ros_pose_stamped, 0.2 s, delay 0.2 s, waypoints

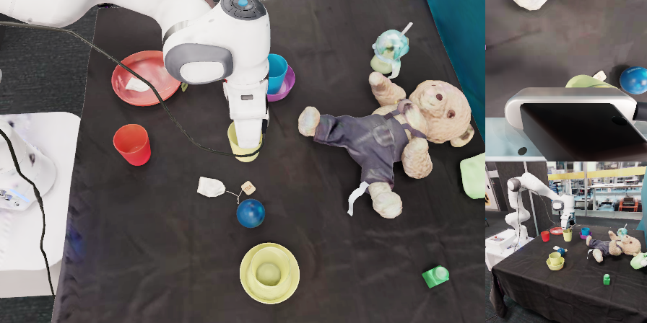R 573 -27 136, 0 -12 -99, 1 -99 12, 4. Camera 542 -483 851, 3 45 -89, 100 -6 0
pose: {position: {x: 0.5732, y: -0.0267, z: 0.1358}, orientation: {x: 0.998, y: 0.005, z: -0.002, w: 0.062}}
gripper: {position: 0.0040}

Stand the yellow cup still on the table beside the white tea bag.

pose: {position: {x: 0.5216, y: -0.0982, z: 0.1329}, orientation: {x: 0.998, y: 0.008, z: 0.002, w: 0.058}}
gripper: {position: 0.0000}
